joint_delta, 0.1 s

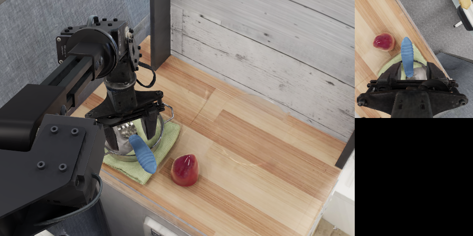R joints 26 3 27 -3 66 -28, 230 113 79, -10 -15 -98, -83 56 0, 40. Camera -18 -132 612, 47 32 -82, 56 -83 0

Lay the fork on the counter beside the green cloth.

R457484528485499444501
